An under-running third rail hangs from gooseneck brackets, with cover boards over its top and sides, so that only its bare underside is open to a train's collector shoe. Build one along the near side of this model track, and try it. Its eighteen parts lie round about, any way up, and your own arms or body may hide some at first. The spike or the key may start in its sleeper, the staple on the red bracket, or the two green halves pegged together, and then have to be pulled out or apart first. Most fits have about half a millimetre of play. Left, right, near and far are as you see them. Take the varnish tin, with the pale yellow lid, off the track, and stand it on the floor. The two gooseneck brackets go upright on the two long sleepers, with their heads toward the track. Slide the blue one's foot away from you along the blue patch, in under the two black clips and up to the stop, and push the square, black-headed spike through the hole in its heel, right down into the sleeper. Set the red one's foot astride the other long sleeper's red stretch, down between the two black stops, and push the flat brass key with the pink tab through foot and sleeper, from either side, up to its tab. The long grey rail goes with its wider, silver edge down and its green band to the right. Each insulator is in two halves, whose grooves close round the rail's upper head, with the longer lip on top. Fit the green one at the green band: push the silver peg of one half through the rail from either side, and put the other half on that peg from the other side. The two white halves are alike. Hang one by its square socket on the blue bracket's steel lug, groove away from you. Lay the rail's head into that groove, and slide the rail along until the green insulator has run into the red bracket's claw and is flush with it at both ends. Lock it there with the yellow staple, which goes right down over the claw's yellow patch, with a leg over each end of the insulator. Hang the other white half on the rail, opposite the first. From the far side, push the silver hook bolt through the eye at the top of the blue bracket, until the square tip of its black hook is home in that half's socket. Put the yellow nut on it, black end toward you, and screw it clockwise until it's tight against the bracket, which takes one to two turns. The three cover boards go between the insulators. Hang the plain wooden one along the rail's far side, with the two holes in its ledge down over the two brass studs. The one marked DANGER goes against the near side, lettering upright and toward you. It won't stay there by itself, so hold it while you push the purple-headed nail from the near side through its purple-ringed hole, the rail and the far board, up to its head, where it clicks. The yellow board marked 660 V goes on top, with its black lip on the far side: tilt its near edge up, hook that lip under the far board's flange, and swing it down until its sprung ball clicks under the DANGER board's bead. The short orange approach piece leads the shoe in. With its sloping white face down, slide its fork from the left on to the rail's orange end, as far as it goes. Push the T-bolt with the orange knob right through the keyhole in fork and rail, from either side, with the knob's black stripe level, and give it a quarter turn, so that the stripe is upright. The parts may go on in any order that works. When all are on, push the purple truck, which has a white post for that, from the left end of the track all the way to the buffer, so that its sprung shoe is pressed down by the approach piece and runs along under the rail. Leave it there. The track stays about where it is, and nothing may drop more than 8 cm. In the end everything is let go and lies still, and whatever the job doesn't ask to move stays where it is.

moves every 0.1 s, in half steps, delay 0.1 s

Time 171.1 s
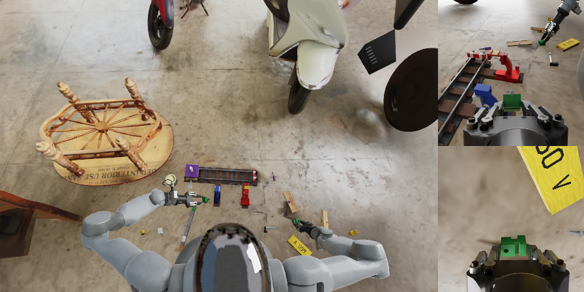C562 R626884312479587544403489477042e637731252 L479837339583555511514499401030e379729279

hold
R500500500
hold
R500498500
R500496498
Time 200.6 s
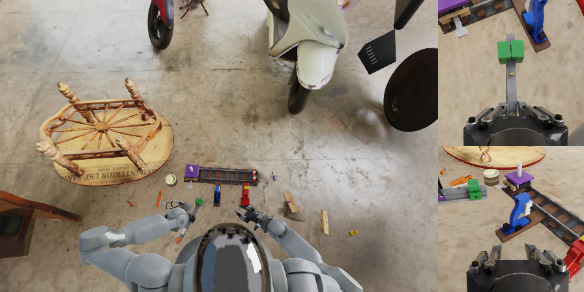C562 R524848325437558551564501577039e617760224 L460850323515596524588499452016e376734268

R550506507502514500500e496494470 L521458525500514500490
R555500511502520502500 L527454525498520502490
R563502509502522502500 L538440542502522500490
R544502506502514500500 L530458528502514498490e507456552
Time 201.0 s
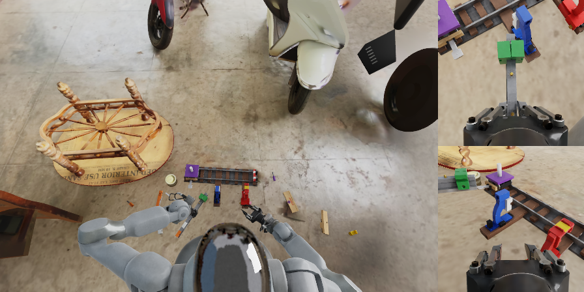C562 R534848327443556560573501569039e617758218 L465841329517596522581499442016e378728277

R546504508502516500500 L526464529502518500490
R559502511502522502500 L534460532500526500490
R562504507500524502500 L538452546502526500490
R536502504500514500500 L535462548502528502490
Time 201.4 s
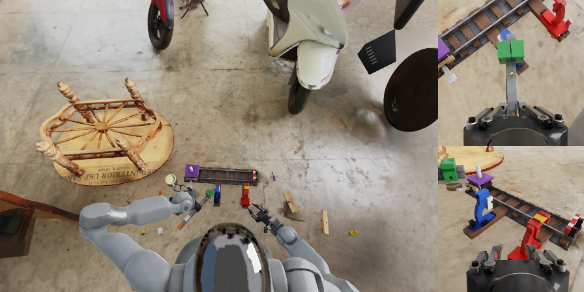C562 R544849329451555567581501558039e618756214 L473833334521596519571498430016e382717290

R512502501 L539470550500532502490
L526478543502522502490
L527486549502524502490
L538494546500532500490e559454559
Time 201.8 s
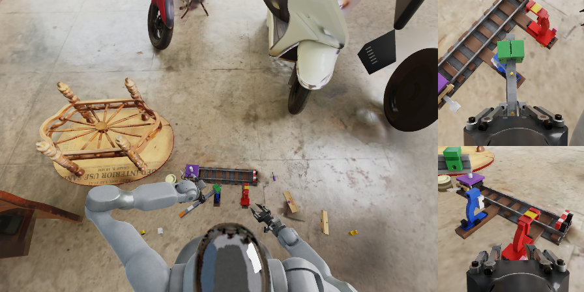C562 R546849329452555568582501557039e617756213 L481829340524596513555497417016e391706303

L528492547504522500490
L521500547502520502490
L536510546500528502490e573468550
L535502548502522500490e571460546
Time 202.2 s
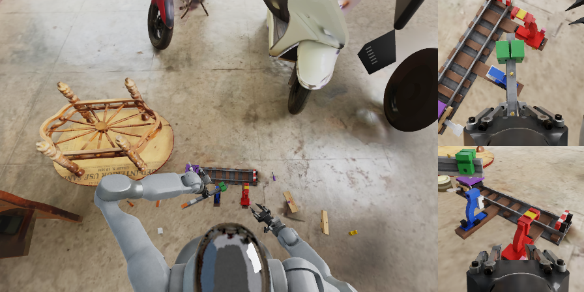C562 R546849329452555568583501556039e617756213 L490829348528596508537497407016e401700312

L525510551502520502490
L529524551502526502490
L537520550502524500490
L531526550502520500490e580494532
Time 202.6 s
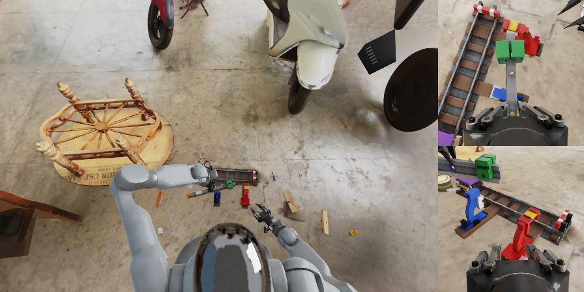C562 R546849329452555568583501556039e617756213 L497832355529596504520498402016e417698320

L533534552502522500490e586506530
L533536556502524502490
L516522543502512502490
L518524539502512502490
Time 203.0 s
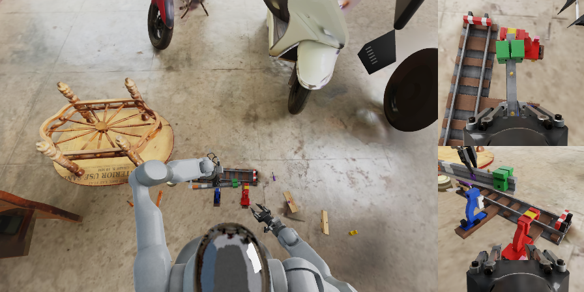C562 R546849329452555568583501556039e617756213 L504839363529596500505498400016e431701325

L528536541500518500490
L539544550502522500490e560566503
L518554541502512500490e536574494
L505558528
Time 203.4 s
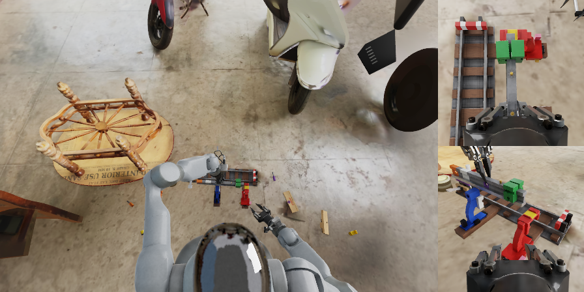C562 R546849329452555568583501556039e617756213 L510848368529596495491498400016e440711325

L497542512
L498534508
L501532510
L498534506e501546486
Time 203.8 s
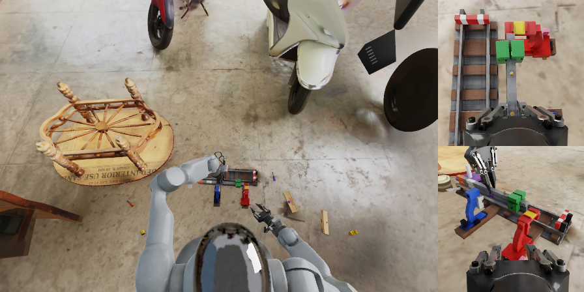C562 R546849329452555568583501556039e617756213 L510858369529595495492498400016e443720324

L498528506e495542486
L502518504
L498512504
L502510500
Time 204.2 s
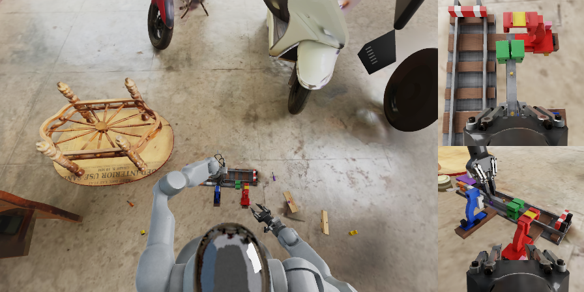C562 R546849329452555568583501556039e617756213 L509863368529596495492497400016e444727322

L502510500
L502510500e492520492
L500510500e489522491
L502506500
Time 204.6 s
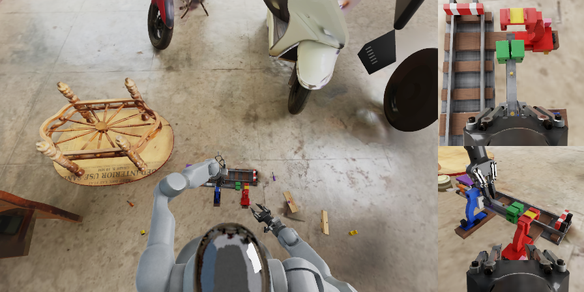C562 R546849329452555568583501556039e617756213 L510865367529596495491498400016e444729321

L498502504
L498498506
L500496506
L500496504
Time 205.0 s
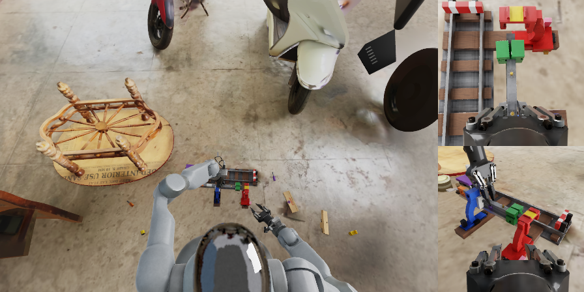C562 R546849329452555568583501556039e617756213 L510866367529596495492498400016e443731320

L500496504
L500496504
L500496506
L500496506
L500496506
L498496506
L498496506
L500496506
L500498504
L498498504
L498498504
L500498504
L500496504
L500496504
L500498504
L498498506
L500498506
L500498504
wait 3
L500494496
L500492492
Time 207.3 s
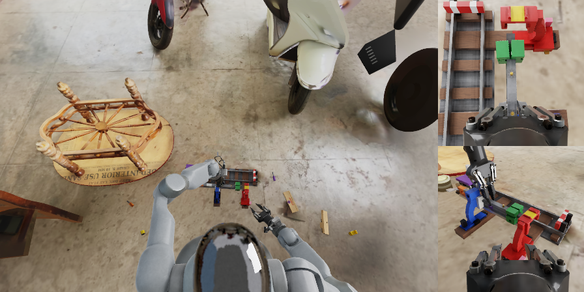C562 R546849329452555568583501556039e617756213 L510866367529596496492498400016e443730320

L500492492
L502494494
L502494498
L502496500e490508495
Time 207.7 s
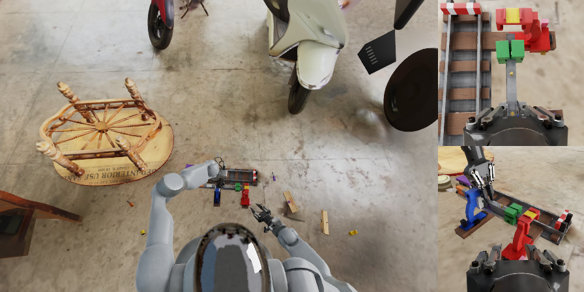C562 R546849329452555568583501556039e617756213 L510865365529596495492498400016e441730320

L500496498e488512495
L502498494
L502500492
L500500494
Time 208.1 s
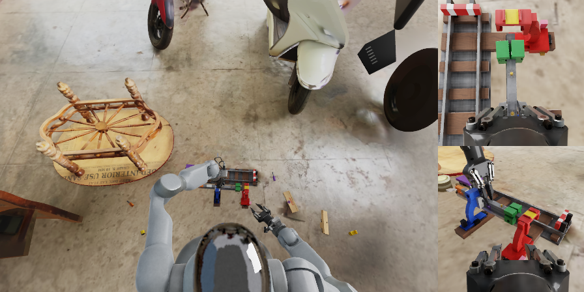C562 R546849329452555568583501556039e617756213 L510864365529596496492498400016e439730320

L498500496
hold
hold
hold
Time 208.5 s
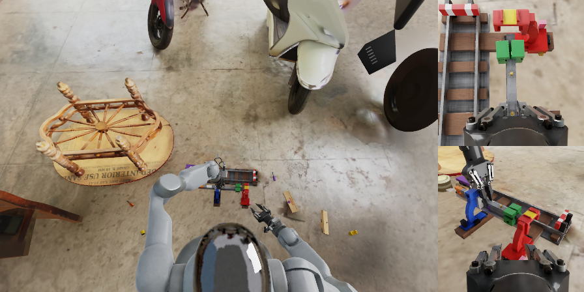C562 R546849329452555568583501556039e617756213 L510864364529596496492498400016e439730320

L508500500
L516500499
L520500499
L518500499
L514500501
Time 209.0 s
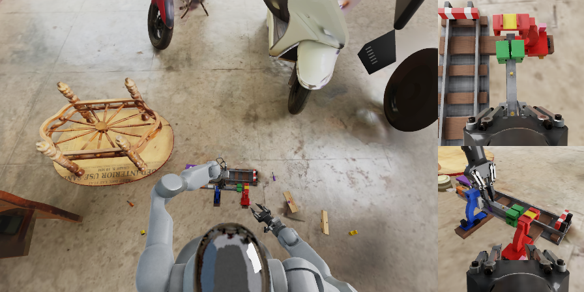C562 R546849329452555568583501556039e617756213 L512864364529596496492498400016e440731320

L516500501
L516500499e504516494
L508500500e500516494
L504500500
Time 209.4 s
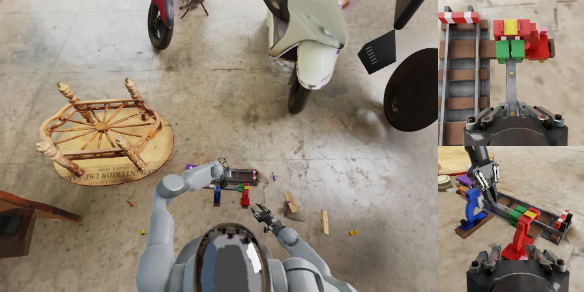C562 R546849329452555568583501556039e617756213 L515864364529596495492498400016e442732319

hold
hold
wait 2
L504498498500500502490
L508498498
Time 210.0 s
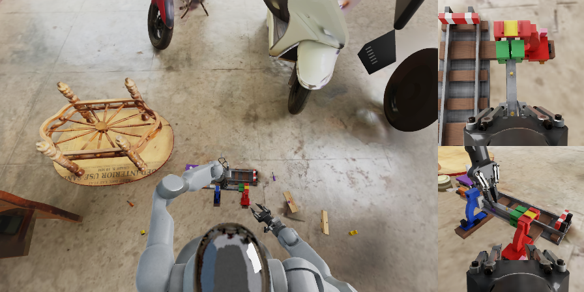C562 R546849329452555568583501556039e617756213 L515865364529596496493498400016e442733319

L512498497
L512498499
L510498499
L510498499
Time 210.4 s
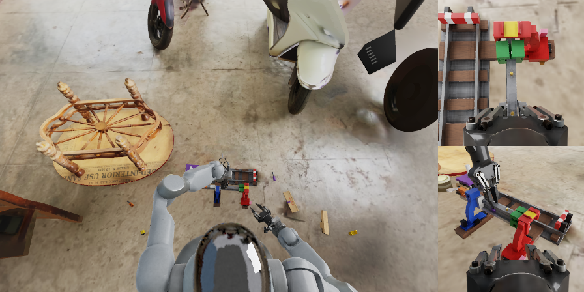C562 R546849329452555568583501556039e617756213 L516864364528596496492498400016e442733319

L514498497
L518498497e508514494
L516498497e504514494
L520498497
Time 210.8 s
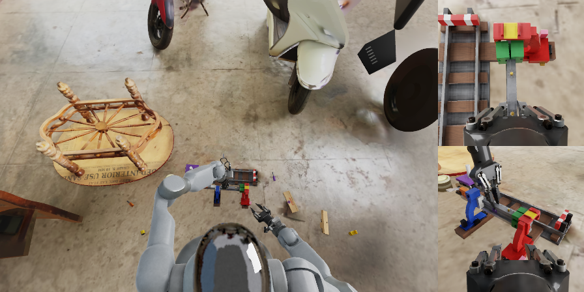C562 R546849329452555568583501556039e617756213 L517865364527596496492498400016e443734319

L524498497
L522496497
L500500500500500500490
hold
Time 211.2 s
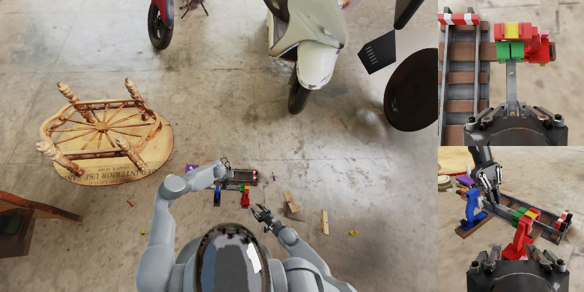C562 R546849329452555568583501556039e617756213 L517865364527596496493497400016e443735318

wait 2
L508498496
L510496491502500498490
L511496489
L510498491
L508500494
L508498498
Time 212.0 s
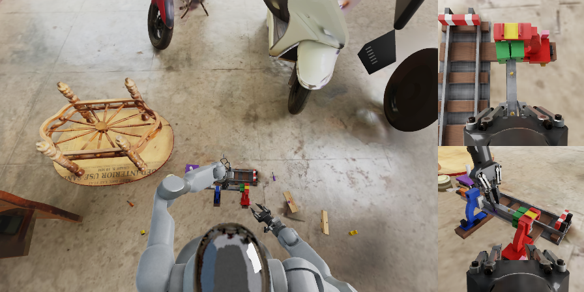C562 R546849329452555568583501556039e617756213 L517865364527596497493499400016e442734318

L506498502
L508496502
L508494502
L510494497e494508496
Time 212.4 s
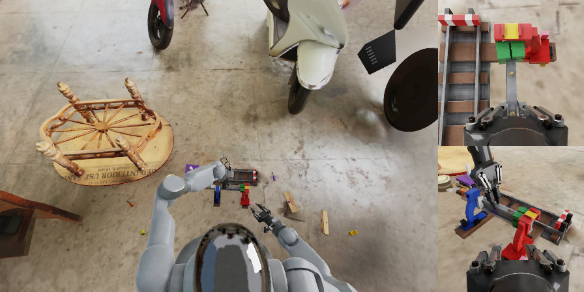C562 R546849329452555568583501556039e617756213 L517865364527596496493498400016e442735318

L510494493e492508494
L516498493
L520498495
L524498495
